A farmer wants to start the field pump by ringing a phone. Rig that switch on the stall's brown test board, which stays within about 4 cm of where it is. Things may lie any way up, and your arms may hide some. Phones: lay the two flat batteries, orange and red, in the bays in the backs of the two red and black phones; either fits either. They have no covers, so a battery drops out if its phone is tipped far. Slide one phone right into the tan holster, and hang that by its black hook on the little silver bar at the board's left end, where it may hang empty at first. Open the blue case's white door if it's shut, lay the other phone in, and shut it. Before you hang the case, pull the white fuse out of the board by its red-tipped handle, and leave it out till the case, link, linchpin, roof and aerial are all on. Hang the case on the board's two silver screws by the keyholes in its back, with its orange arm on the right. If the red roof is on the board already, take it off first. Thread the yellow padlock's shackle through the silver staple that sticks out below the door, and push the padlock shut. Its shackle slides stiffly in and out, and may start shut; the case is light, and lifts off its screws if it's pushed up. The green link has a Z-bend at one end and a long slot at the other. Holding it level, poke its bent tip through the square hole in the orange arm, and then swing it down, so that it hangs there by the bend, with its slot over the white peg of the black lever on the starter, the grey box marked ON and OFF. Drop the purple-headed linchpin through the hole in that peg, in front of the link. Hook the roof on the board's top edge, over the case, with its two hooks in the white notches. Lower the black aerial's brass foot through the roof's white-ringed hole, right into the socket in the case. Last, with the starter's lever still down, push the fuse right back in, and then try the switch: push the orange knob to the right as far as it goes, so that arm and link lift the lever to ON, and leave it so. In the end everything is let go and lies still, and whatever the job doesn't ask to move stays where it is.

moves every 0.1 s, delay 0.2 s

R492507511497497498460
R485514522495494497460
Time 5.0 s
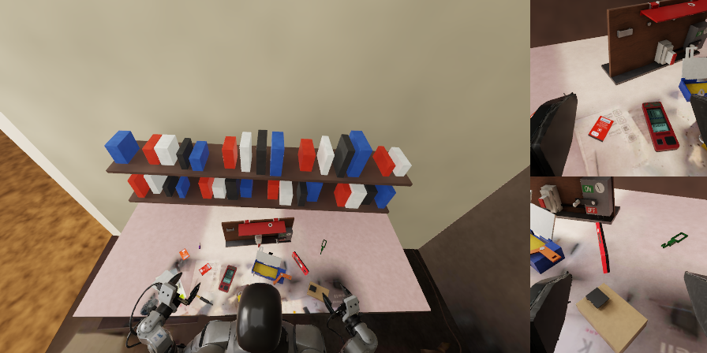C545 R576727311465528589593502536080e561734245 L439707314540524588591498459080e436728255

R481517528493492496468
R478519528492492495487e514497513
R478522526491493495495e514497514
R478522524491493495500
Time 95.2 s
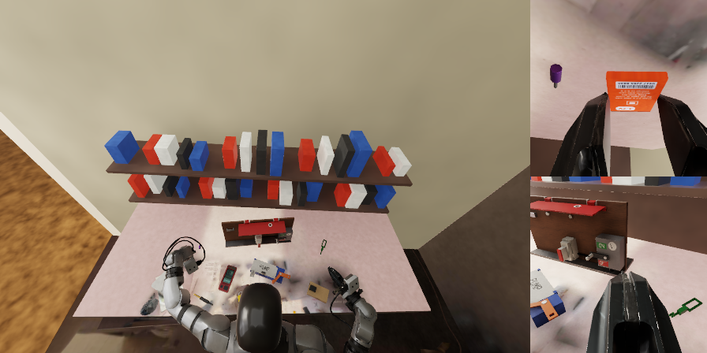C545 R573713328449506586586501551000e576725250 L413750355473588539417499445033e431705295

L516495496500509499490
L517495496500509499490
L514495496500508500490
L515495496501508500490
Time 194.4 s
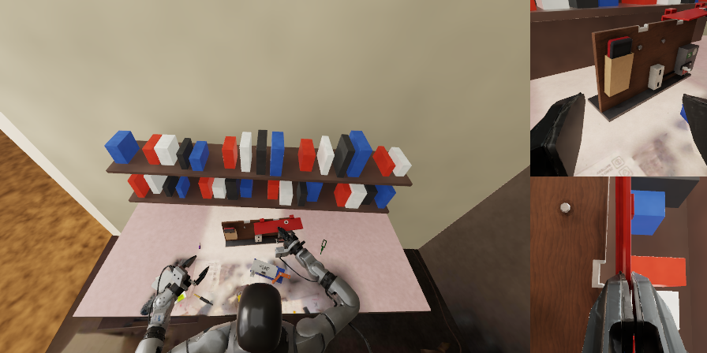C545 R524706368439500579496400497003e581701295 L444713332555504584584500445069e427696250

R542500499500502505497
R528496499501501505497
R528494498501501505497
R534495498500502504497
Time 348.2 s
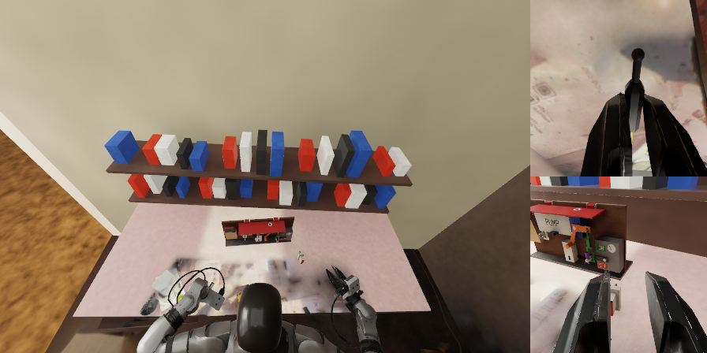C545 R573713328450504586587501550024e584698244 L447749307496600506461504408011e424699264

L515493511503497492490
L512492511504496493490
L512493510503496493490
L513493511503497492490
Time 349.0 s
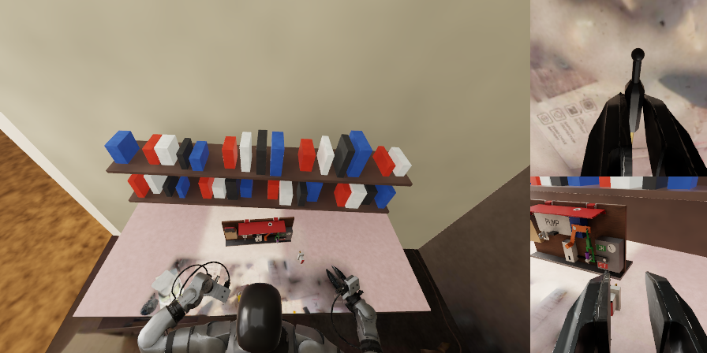C545 R573713328450504586587501550024e584698244 L457745312513599509466513407011e424695269

L512493508502496493490
L512492509502495492490
L513491510503495491490
L514491510502495490490
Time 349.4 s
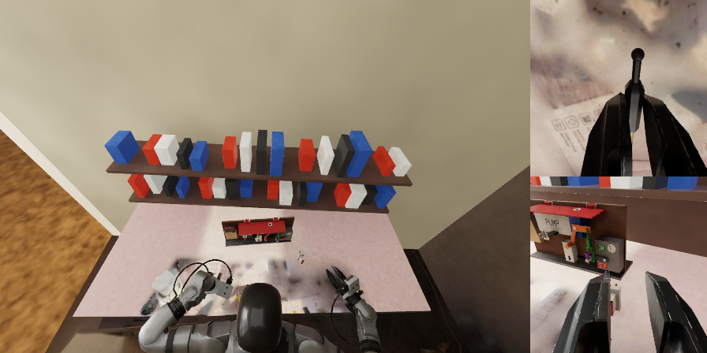C545 R573713328450504586587501550024e584698244 L461744314520597511470517406011e424694271

L513491509502495491490
L513491509502495491490
L513490509503495491490
L514489510503494490490
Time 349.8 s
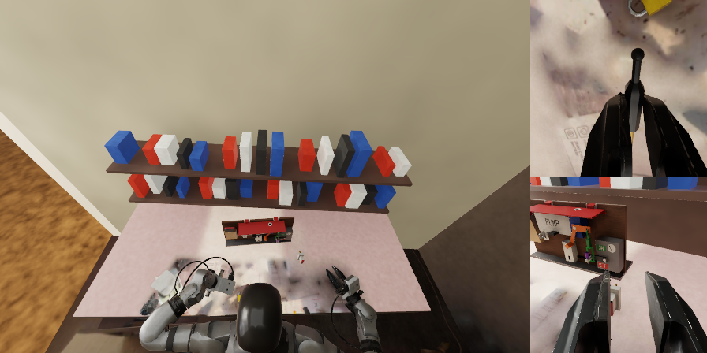C545 R573713328450504586587501550024e584698244 L465741316529595513476521405011e425693272

L514489510503494490490
L511491508502495492490
L510490508502495491490
L511489510502494490490
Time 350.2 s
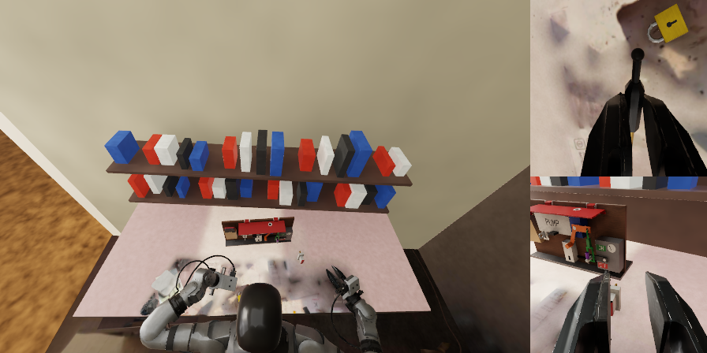C545 R573713328450504586587501550024e584698244 L470739319538591517484524404011e425692273

L513487511503493489490
L513487510502493490490
L512487510502493489490
L512487510502493489490
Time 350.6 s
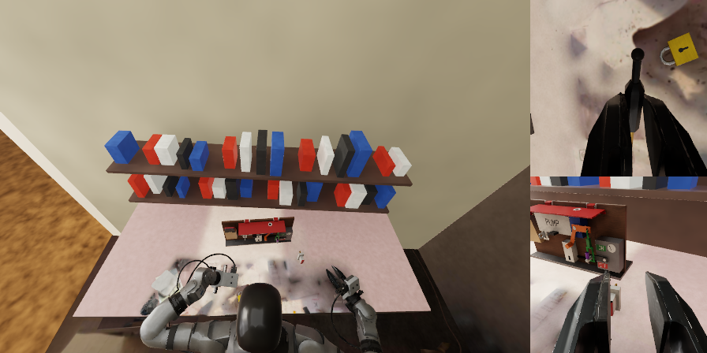C545 R573713328450504586587501550024e584698244 L474736321547586520493527404011e425691274

L512486511503492488490
L512487510503493489490
L511487510503493490490
L511486511502493489490
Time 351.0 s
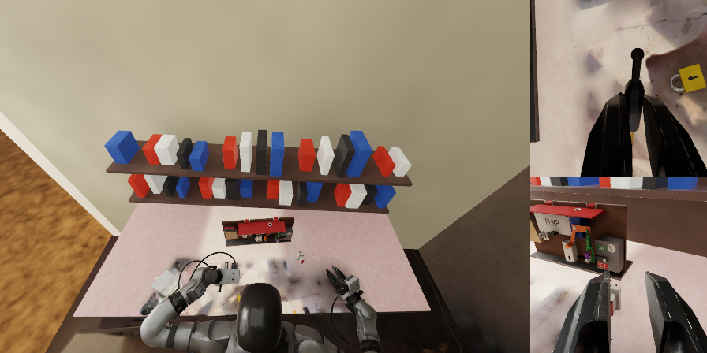C545 R573713328450504586587501550024e584698244 L479732323556579526505528404011e425691275

L512486511502493489490
L511486511502494489490
L511485511503495489490
L511484512503494489490
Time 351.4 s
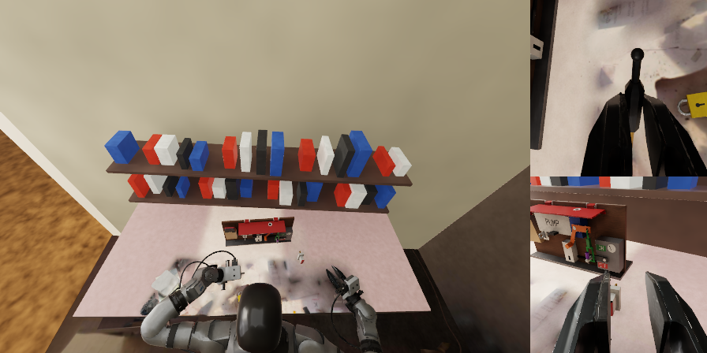C545 R573713328450504586587501550024e584698244 L483729325562573530514527405011e426690275

L512484512503494489490
L512484512503494489490
L508487510503496492490
L508487510503496492490
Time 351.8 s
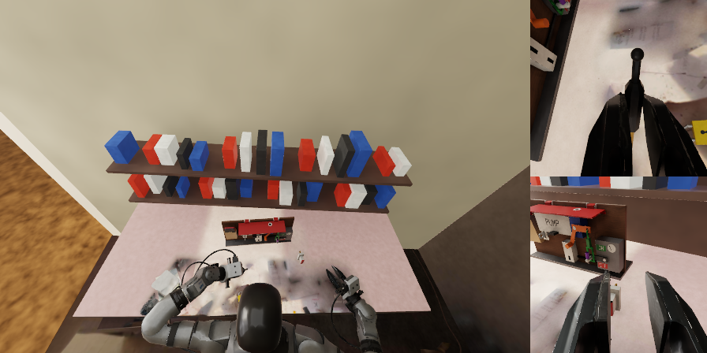C545 R573713328450504586587501550024e584698244 L487725328569564535524526406011e426688276

L508486512503495491490
L510485513502495490490
L510484513502495490490
L510484513503495490490
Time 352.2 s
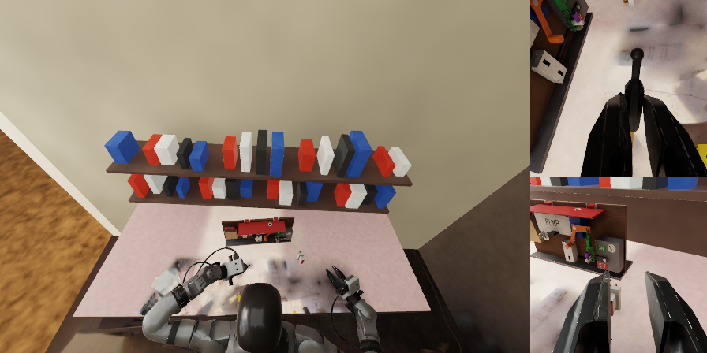C545 R573713328450504586587501550024e584698244 L490723330572558538529525408011e427686278

L509484514503495491490
L509484514503495491490
L508483515504495491490
L508482515504495491490
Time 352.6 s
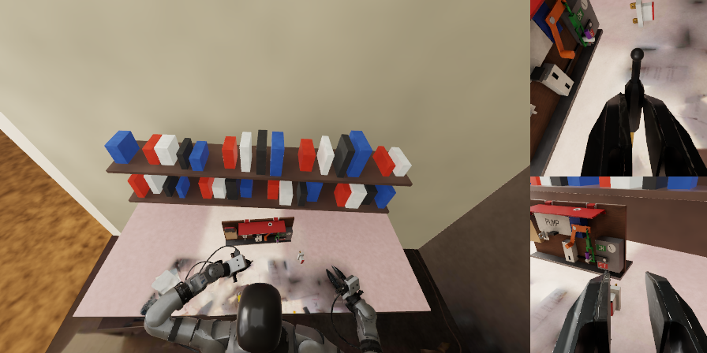C545 R573713328450504586587501550024e584698244 L493720334575551542536522409011e429683280

L508481515504496492490
L509481515504496492490
L506483513504497493490e501501505
L506482513504496493490e501502505
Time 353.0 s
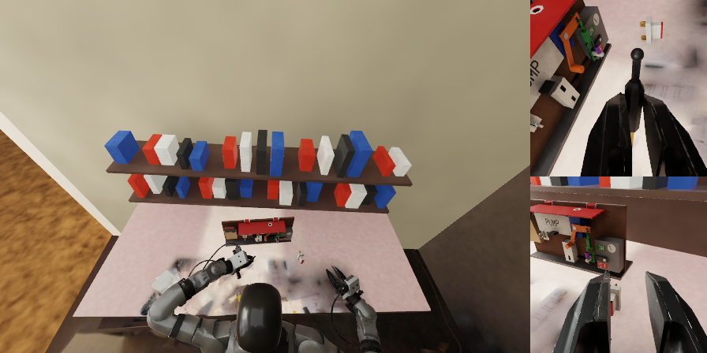C545 R573713328450504586587501550024e584698244 L497717337577545546541520411012e431681283

L506478515506496493490
L509475516506496494490
L508478516505496493490
L507478517505495493490
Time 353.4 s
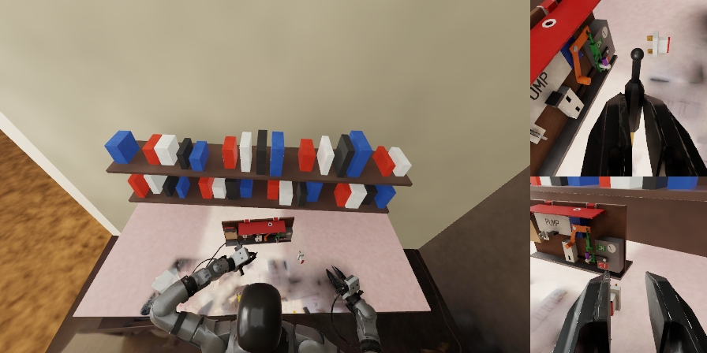C545 R573713328450504586587501550024e584698244 L499714341578539549545518413012e432680286

L507478517505495492490
L507478516505495492490
L505481513504496494490
L504480514504496494490
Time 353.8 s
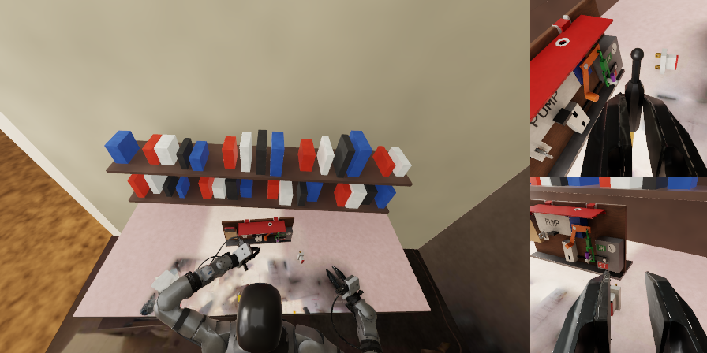C545 R573713328450504586587501550024e584698244 L502711344578535552550517415012e434679289

L505479515505496495490
L506475517506495495490
L505469515508496494490
L503467511509497495490
